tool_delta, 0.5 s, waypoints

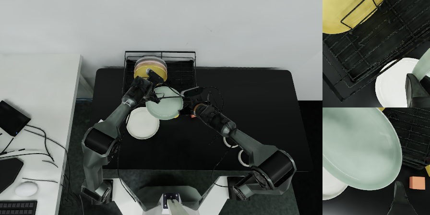R 125 868 326, -23 84 49, 94 7 32, 33. L -62 888 386, 4 97 24, 76 13 -63, 4. Camera 1094, 0 94 34, 100 0 0

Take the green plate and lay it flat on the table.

R504498501500502499499 L499508500498501501496
